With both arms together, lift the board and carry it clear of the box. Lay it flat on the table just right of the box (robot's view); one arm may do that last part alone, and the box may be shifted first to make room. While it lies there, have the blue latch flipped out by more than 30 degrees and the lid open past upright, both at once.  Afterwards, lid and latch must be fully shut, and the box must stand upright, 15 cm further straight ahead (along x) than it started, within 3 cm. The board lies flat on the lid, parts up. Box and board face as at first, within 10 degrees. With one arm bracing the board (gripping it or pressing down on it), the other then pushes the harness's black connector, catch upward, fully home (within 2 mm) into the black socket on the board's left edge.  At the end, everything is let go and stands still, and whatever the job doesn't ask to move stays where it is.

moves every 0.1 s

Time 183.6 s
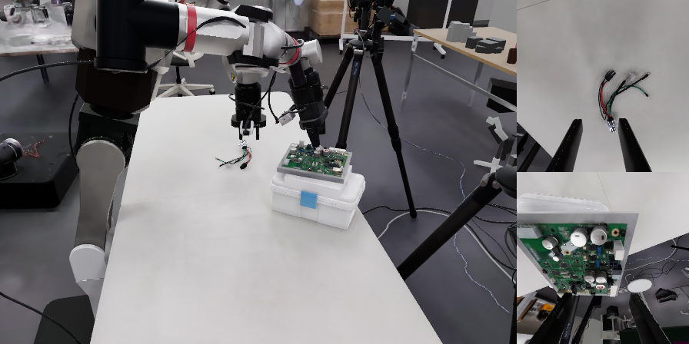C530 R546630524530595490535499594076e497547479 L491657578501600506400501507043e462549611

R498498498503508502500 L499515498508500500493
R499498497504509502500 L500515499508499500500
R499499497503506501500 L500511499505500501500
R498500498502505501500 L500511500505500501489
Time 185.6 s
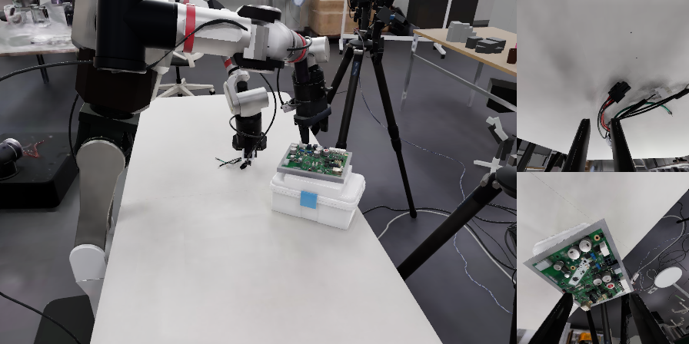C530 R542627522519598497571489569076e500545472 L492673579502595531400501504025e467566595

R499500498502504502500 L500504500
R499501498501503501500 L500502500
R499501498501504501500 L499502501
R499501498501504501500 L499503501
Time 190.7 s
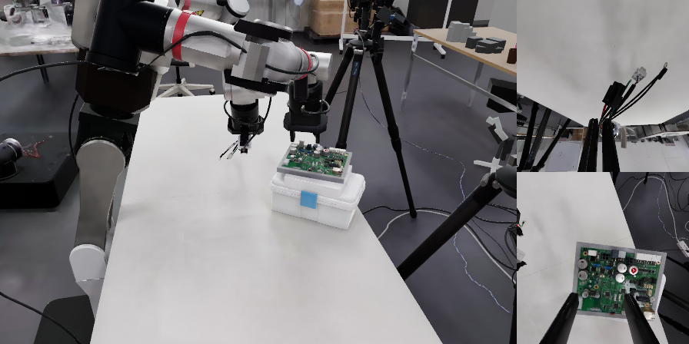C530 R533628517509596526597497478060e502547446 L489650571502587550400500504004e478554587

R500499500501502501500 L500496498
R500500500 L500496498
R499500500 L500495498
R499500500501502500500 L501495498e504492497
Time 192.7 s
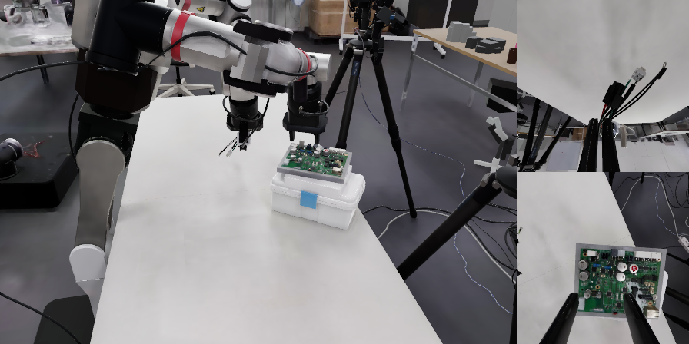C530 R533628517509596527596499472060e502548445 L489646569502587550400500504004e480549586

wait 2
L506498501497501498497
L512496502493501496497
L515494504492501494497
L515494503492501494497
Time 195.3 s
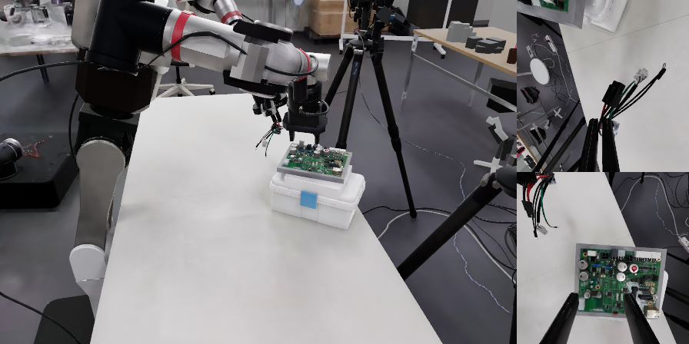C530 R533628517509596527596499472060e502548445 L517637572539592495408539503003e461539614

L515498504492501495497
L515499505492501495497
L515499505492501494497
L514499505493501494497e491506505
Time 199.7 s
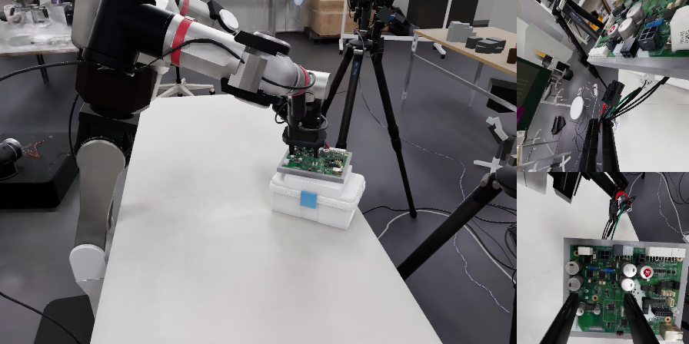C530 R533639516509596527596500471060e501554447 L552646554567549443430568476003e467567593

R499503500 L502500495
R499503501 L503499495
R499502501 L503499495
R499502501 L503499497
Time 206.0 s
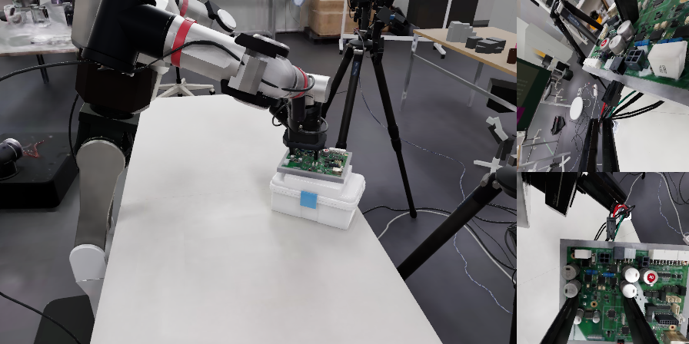C530 R533641517509596527596500471059e500555449 L550646549567549444431568476003e465568596

R498502500 L503500497
R498502500 L504499497
R498502500 L504499497
R498502500 L504500497
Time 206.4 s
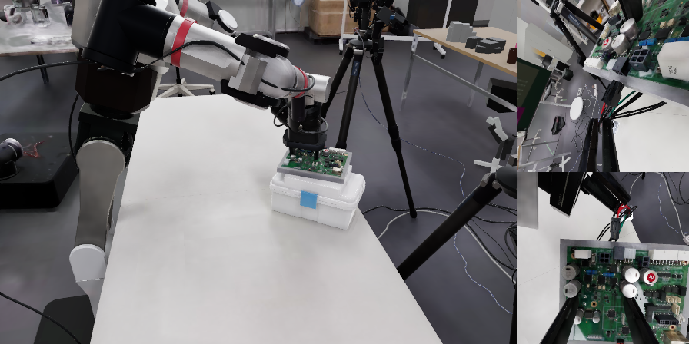C530 R533641517509596527596500471059e500555449 L551646549567549444430568476003e466568594

R498502500 L503500497
R498502500 L503499498
R498502500 L503499498
R498502500 L502499498
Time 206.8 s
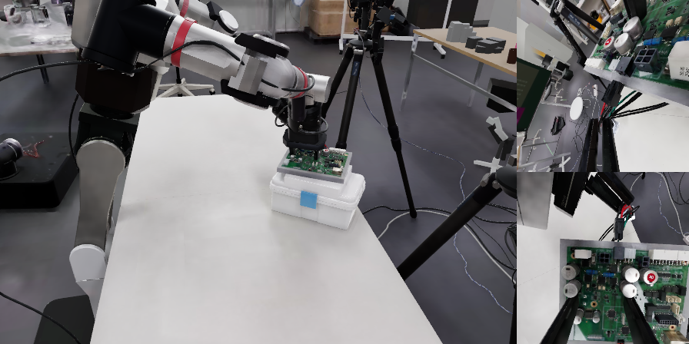C530 R533641517509596527596500471059e500555449 L552646548567549444430568476003e467568593

R498502500 L501500498
R498502500
R498502500
R498502500
R498502500
R498502500
R498502500
R498502500
R498502500
R498502500
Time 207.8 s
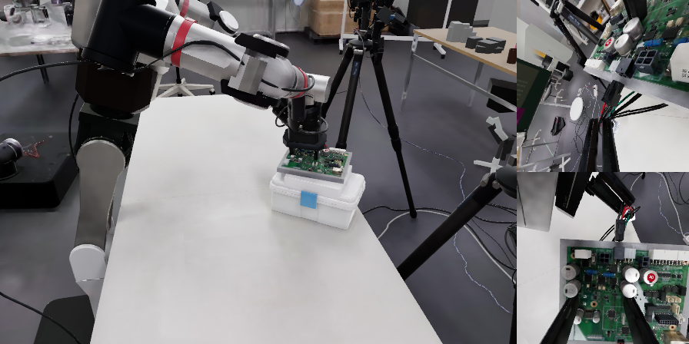C530 R533641517509596527596500471059e500555448 L552646548567548444431568476003e467568593

R498502500
R498502500
R498501500503500499500
R498500500506500498500
R498500499507500498500
R499499499507500498500
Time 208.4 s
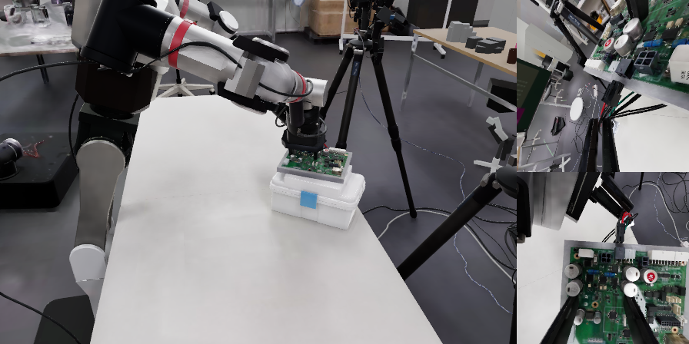C530 R533641518512593535596499471059e499556444 L552646548567548443431568476003e467568592

R499499499507501498500
R499498499506501499500
R500500499503500499500
R501502499
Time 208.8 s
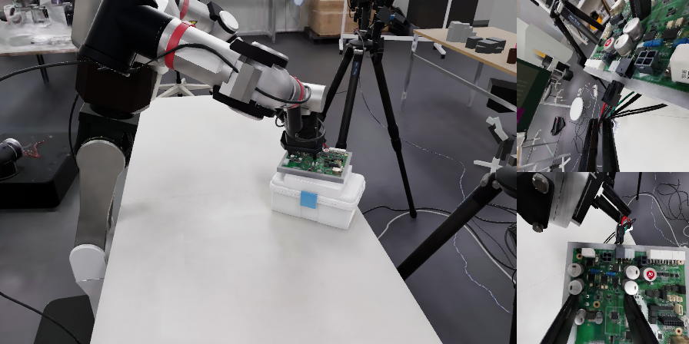C530 R533640518513590541596499471059e499557440 L552646548567548443431568476003e467568592

hold
hold
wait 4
R500502499 L500499499
R500503499 L500499498500501501497
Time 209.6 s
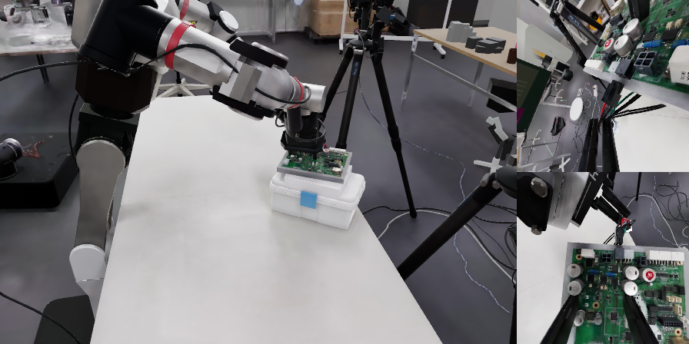C530 R533641518514590542596499471059e498557440 L552646548567548443430568476003e467568592

R500503499 L500499498
R500503499 L500499498
R499503498 L499500497501501500497
R499503498 L499500498
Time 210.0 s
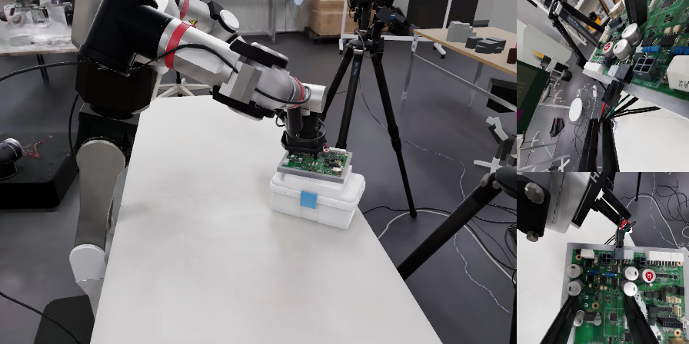C530 R533641518514590542596499471059e498557440 L552646546566549443430567477003e468567592

R499503498
R499503498
R499503498
R499503498
R499503498
R499503498
R499503498
R499503498
R499503498
R499503498
R499503498
R499503498
R499503498
R499503498
R499503498 L500500500501501500497
R499503498
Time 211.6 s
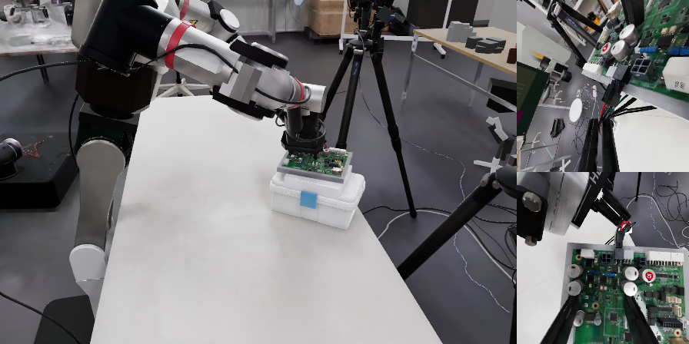C530 R533641518514590542596499471059e498557440 L552646546565550443430568478003e468567592

R499503498
R499503498 L500501499
R499503498 L500500498
R499503498 L499500497
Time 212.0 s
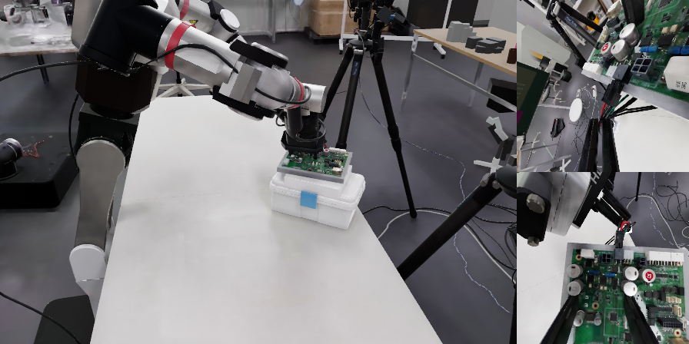C530 R533641518514590542596499471059e498557440 L552646546565550443429568479003e468567592

R499503498 L499500496
R499503498 L498500497
R499503498 L498500496
R499503498 L498501496
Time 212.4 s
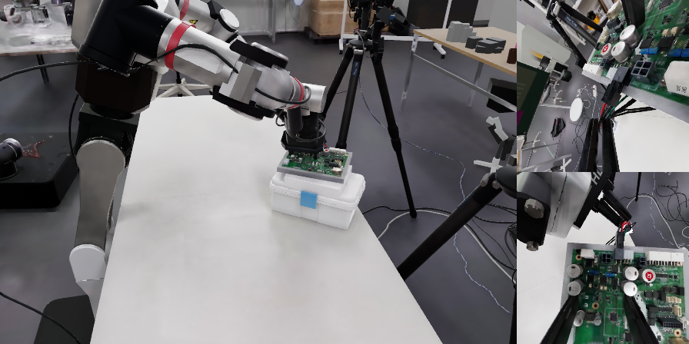C530 R533641518514590542596499471059e498557440 L552646546565550443430568479003e468567593

R499503498 L498501496
R499503498 L498501496
R499503498 L498500496
R499503498 L499500496
R499503498 L499500496
R499503498 L499500496
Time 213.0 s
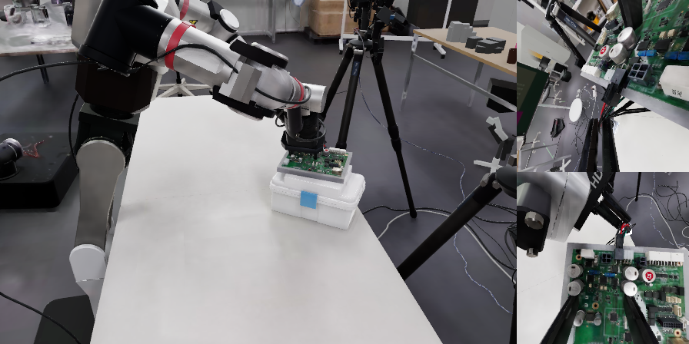C530 R533641518514590542596499471059e498557440 L552646545565550443429568479003e468567593

R499503498
R499503498
R499503498
R499503498
R499503498
R499503498
R499503498 L499500499501500500497
R499503498 L499499497
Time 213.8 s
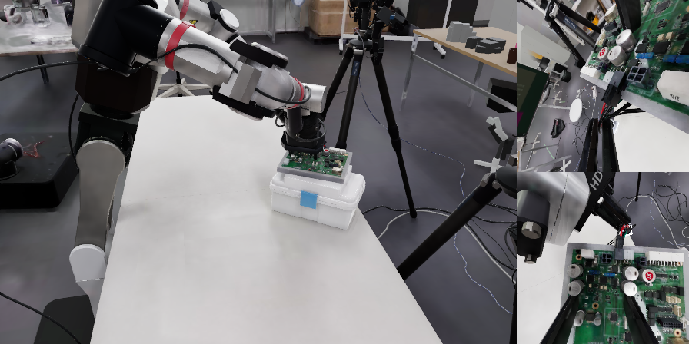C530 R533641518514590542596499471059e498557440 L552646545565550443429568480003e468567593

R499503498 L499499498
R499503498 L499499496
R499503498 L498499495
R499503499 L498499494
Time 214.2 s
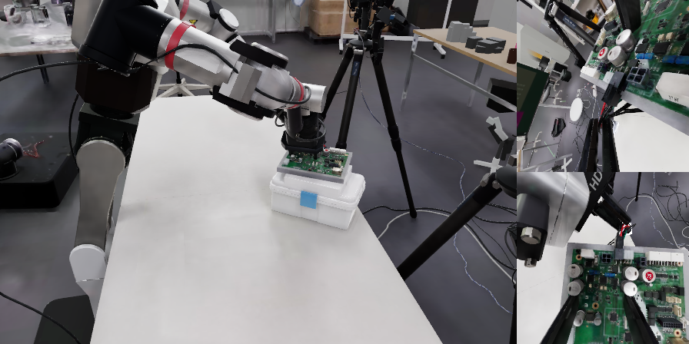C530 R533641518514590542596499471059e498557440 L551646545565551444430568480003e467567593

R499503499 L498499493
R499503499 L498499493499501500497
R499503499 L498499493
R499503499 L498499492
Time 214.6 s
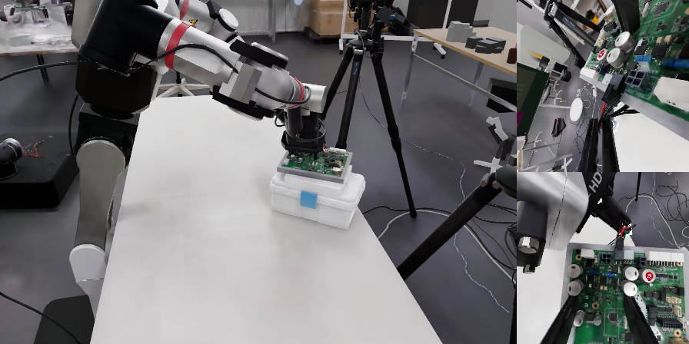C530 R533641518514590542596499471059e498557440 L551645544565551444430568480003e467567593

R499503499 L498498492498502500497
R499503499 L498498491
R499503500 L497498490
R499503500 L497498489
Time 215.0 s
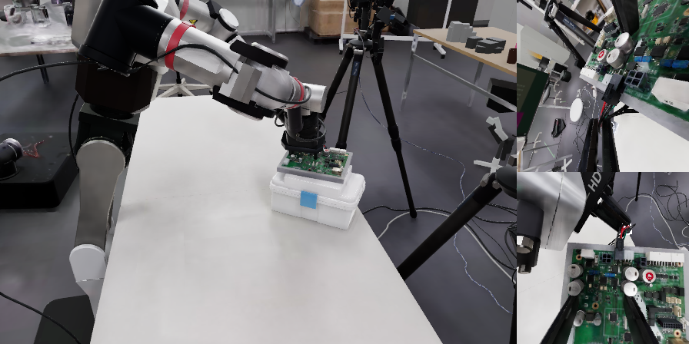C530 R533641518514590542596499471059e498557440 L551645544565551444430568480003e467567593

R499503500 L497499488
R499503500 L497498487498502500497
R499503500 L496498487497502500497
R499503500 L496498486497502500497
R499503500 L496498486497502499497
R499503500 L497498486497502499497
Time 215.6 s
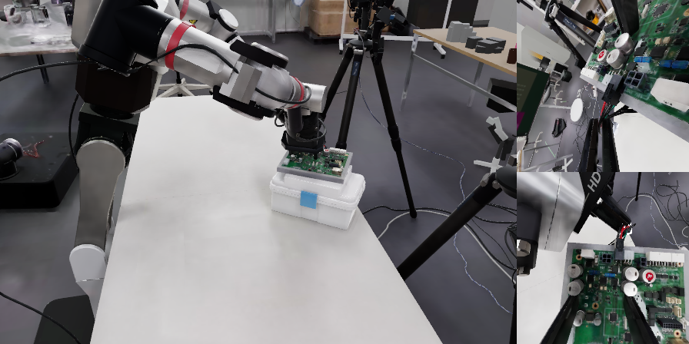C530 R533641518514590542596499471059e498557440 L551645544566550444430569480003e467567594

R499503500 L497498486498502500497
R499503500 L496498486498503500497
R499503500 L496498486498503500497
R499503500 L496498487498502500497
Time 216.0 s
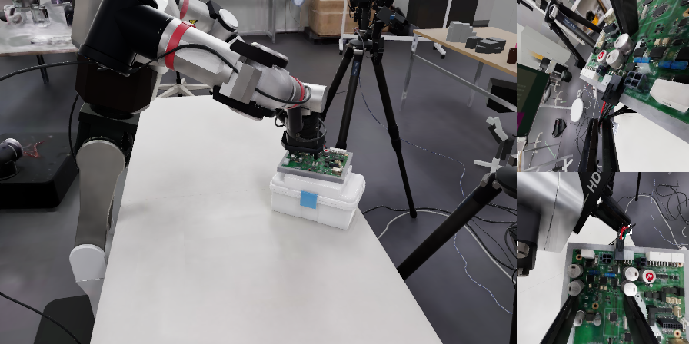C530 R533641518514590542596499471059e498557440 L551645544565550444430569480003e467567594

R499503500 L496498487498502500497
R499503500 L496498487497502500497
R499503500 L496499487497502500497
R499503500 L496498487498502500497
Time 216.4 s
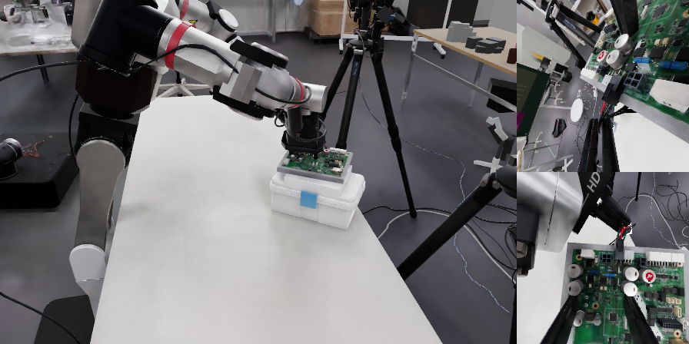C530 R533641518514590542596499471059e498557440 L551645544566550444430569480003e467567594

R499503500 L497498487498502500497
R499503500 L496499487498502500497
R499503500 L496498487497502500497
R499503500 L497498487497502500497
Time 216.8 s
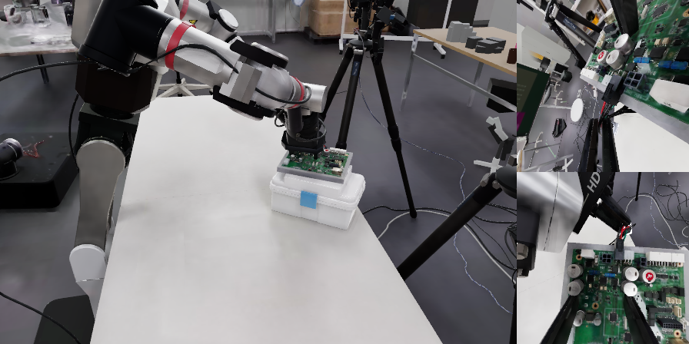C530 R533641518514590542596499471059e498557440 L551645544566550444430569480003e467567594

R499503500 L497498486498502500497
R499503500 L497498487498502500497
R499503500 L496499487498502500497
R499503500 L496498487497502500497
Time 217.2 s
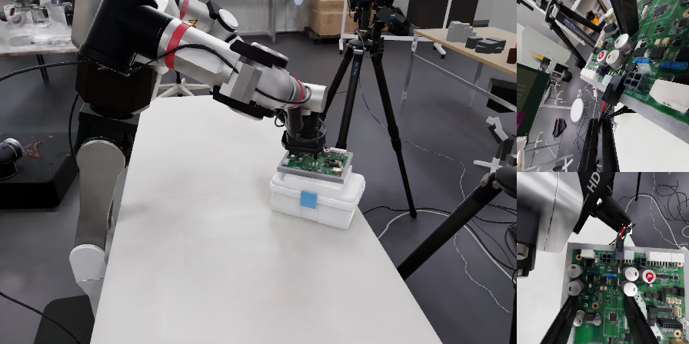C530 R533641518514590542596499471059e498557440 L551645544566550444430569480003e467567594

R499503500 L496498487498502500497
R499503500 L497499489
R499503499 L498500490
R499503499 L498500490
R499503499 L498500492499501501497
R498503499 L498500493
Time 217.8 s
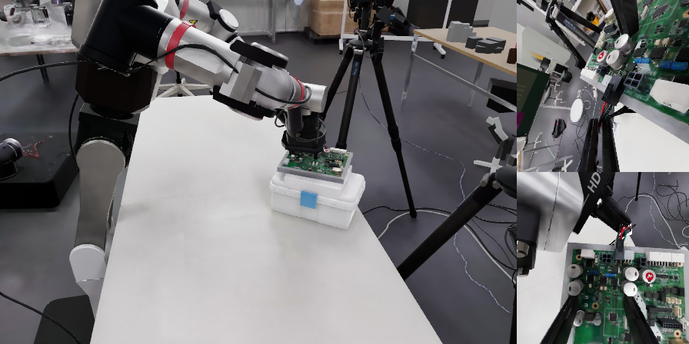C530 R533641518514590542596499471059e498557440 L551645544565550443430568480003e467567593

R498503499 L498501494
R498503499 L499501495500500500497
R498503499 L499501496
R498503498 L498501497
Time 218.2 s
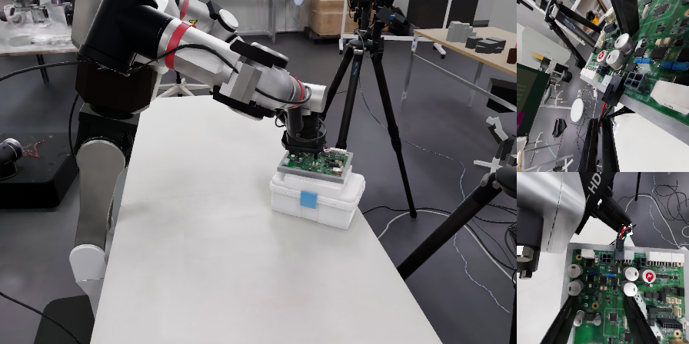C530 R533641518514590542596499470059e498557440 L551645544566550444430569480003e467567593

R498503498 L499501498
R498503498 L499501499
R498503498 L499502500500500501497
R498503498 L499502501
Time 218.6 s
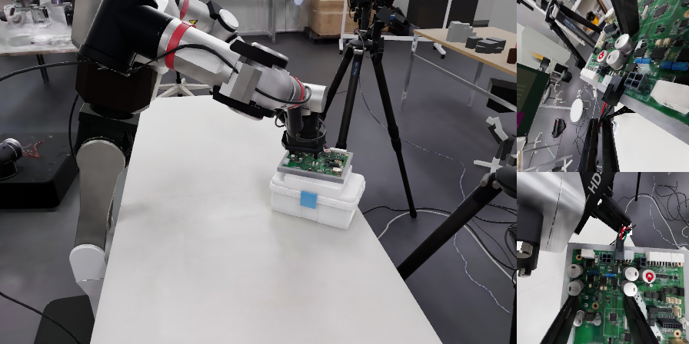C530 R533641518514590542596499470059e498557440 L551645544565550443430568480003e467567593

R498503498 L499502502
R498503498 L500502502501499501497
R498503498 L500502503
R498503497 L500503504
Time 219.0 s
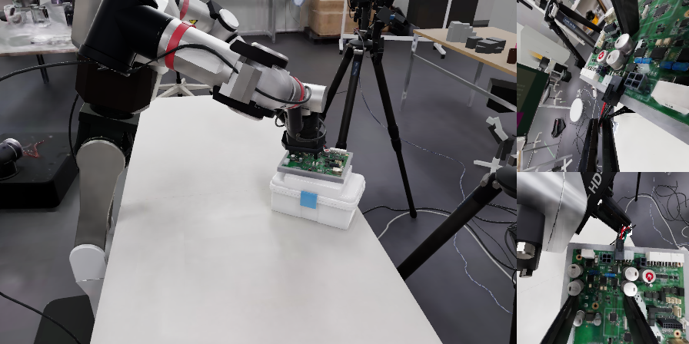C530 R533640518514590542596499471059e498557440 L551645544565551444430568480003e467567593

R498503497 L501503505
R498503498 L500503504
R498503498 L500502504
R498503497 L500502505
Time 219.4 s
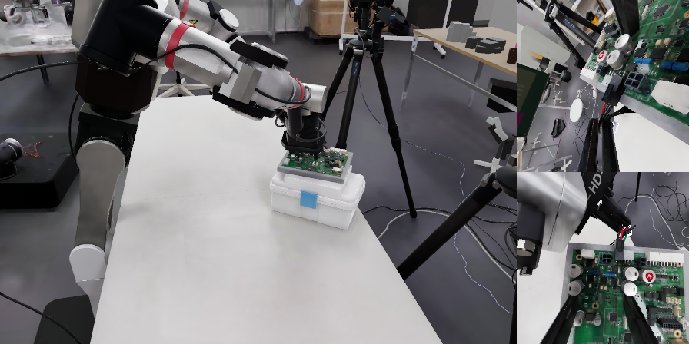C530 R533640518514590542596499471059e498557440 L551645544565550443430568480003e467567593

R498503498 L500503504
R498503498 L500503504
R498503497 L500502504
R498503498 L500502504
R498503498 L500502504
R498503498 L500502503
R498503498 L500502503
R498503497 L500502503
R498503497 L500502503
R498503497 L500502503
R498503497 L500502502
R498503497 L500501502
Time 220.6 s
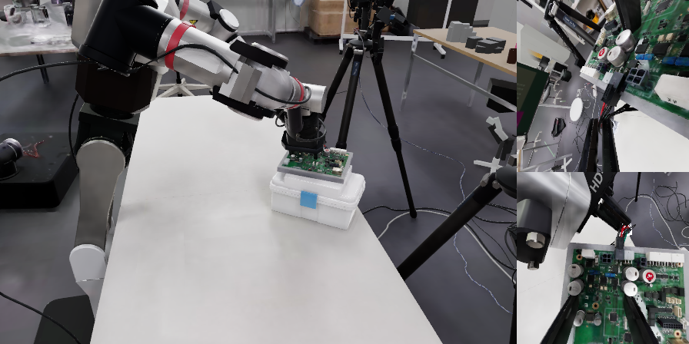C530 R533640518514590542596499471059e498557440 L552646544565551444430568480003e467567593

R498503498
R498503498
R498503497
R498503497
R498503497 L501500502501500500497
R498503498 L502500505502500499497
R498503497 L503499506502501499497
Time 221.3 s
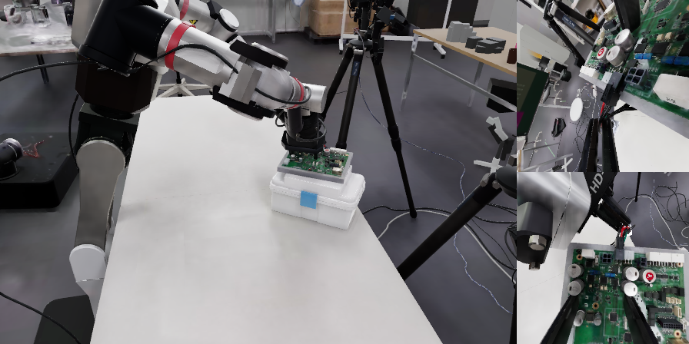C530 R533640518514590542596499471059e498557440 L552646544565551444430568480003e467567593

R498503497 L504499508502501499497
R498503497 L504499507
R498503497 L503496501501502499497
R498503497 L503495501501502498497
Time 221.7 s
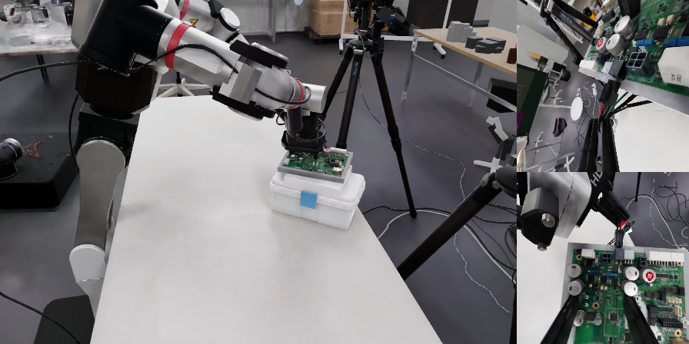C530 R533640518514590542596499471059e498557440 L552646548565553445430569483003e468566593

R498503498 L504496501501502498497
R498503497 L503496498
R498503497 L502495494
R498503497 L501495492
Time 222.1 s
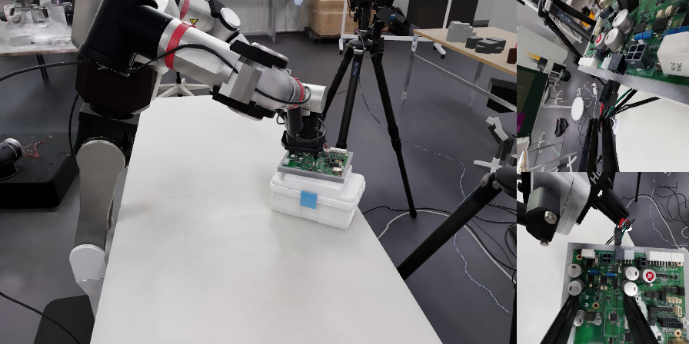C530 R533640518514590542596499471059e498557440 L553646548565553445430570485003e468566593

R498503498 L501495493
R498503498 L501495492
R498503497 L500496491
R498503497 L500496491
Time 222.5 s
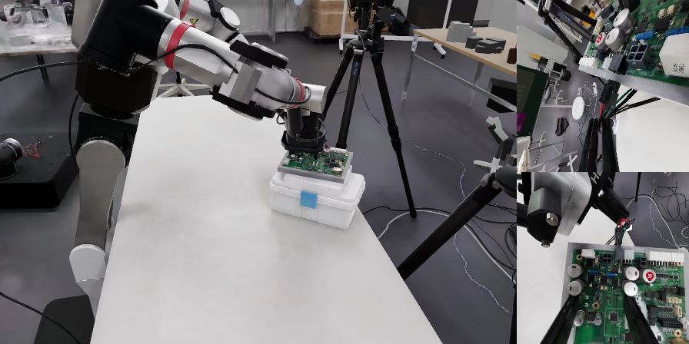C530 R533640518514590542596499471059e498557440 L553646548565553446430570485003e468566593

R498503497 L500496490
R498503497 L499496489
R498503497 L499496488
R499503498 L499496488
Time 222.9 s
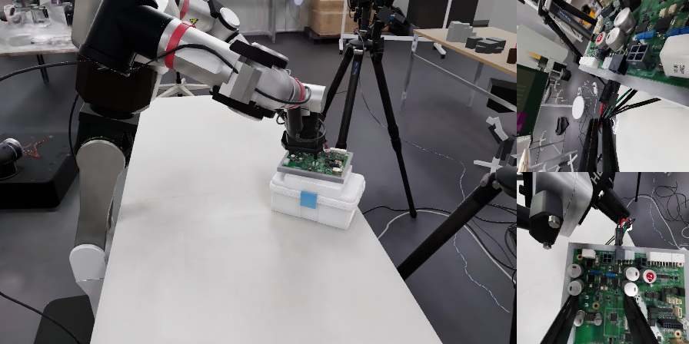C530 R533640518514590542596499471059e498557440 L553646548565554446430570485003e468566593

R499503498 L498496487
R499503498 L498496486
R498503498 L498495486
R498503498 L498495486498502499497
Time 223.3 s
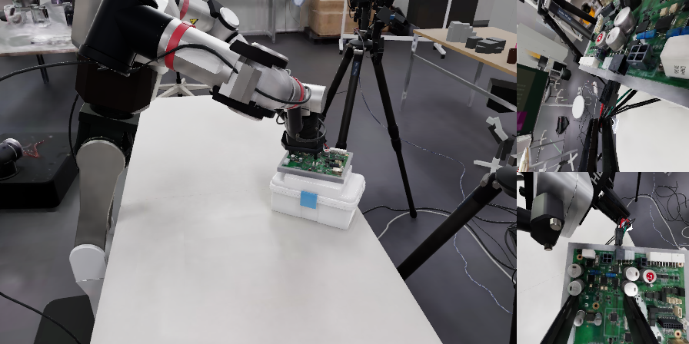C530 R533641518514590542596499471059e498557440 L553646548566554447430570485003e468566594

R499503498 L498495486498502499497
R499503498 L498496486497502499497
R498503498 L499496486497503499497
R498503498 L499496486497503499497
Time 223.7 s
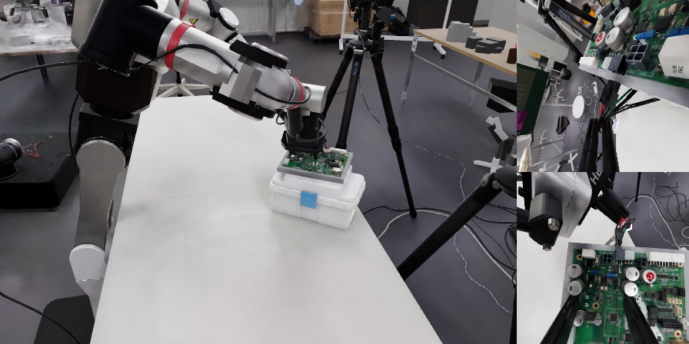C530 R533641518514590542596499471059e498557440 L553646548566554447430570485003e467566594

R499503498 L499496486498502499497
R499503498 L499496486498502499497
R498503498 L498496486497502500497
R498503498 L498495487497503500497
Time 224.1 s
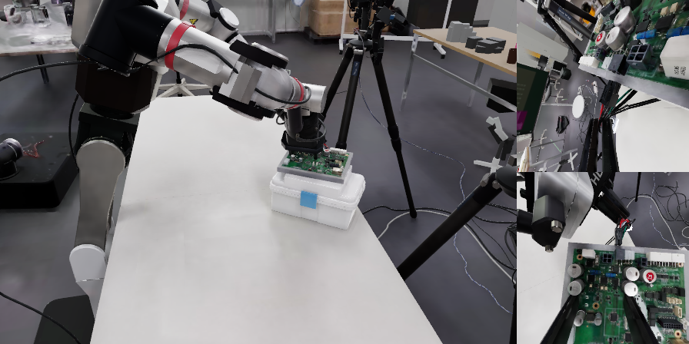C530 R533641518514590542596499471059e498557440 L553646548566554447430570485003e467566594

R499503498 L498495487497503499497
R499503498 L499495487498503499497
R499503498 L499495486498502499497
R499503498 L499496487498502499497
